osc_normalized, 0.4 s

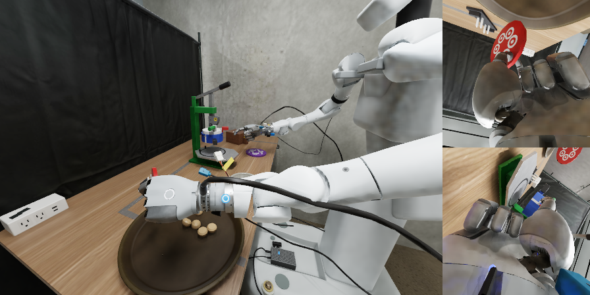R 487 -124 157, 40 90 -16, -86 43 27, 66, tips -28 -119 246, -26 -201 247, -3 -140 142, 17 -141 135, 35 -148 125. L 557 516 157, 67 -36 -65, 57 81 13, 7, tips -54 157 218, -55 173 221, -30 149 127, -9 151 124, 10 157 116. Camera 279 780 407, 33 -88 -34, -94 -35 -1

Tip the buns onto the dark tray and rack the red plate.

[0.000, 0.000, 0.000, 0.000, 0.000, 0.000, -0.41, 0.000, 0.000, 0.000, 0.000, 0.000, 0.000, 0.000, 0.000, 0.000, 0.000, 0.000, 0.000, 0.000, 0.000, 0.000, 0.130, -0.138, 0.112, 0.406, -0.073, -0.210, 1.00, 0.000, 0.000, 0.000, 0.000, 0.000, 0.000, 0.000, 0.000, 0.000, 0.000, 0.000, 0.000, 0.000, 0.000, 0.000]
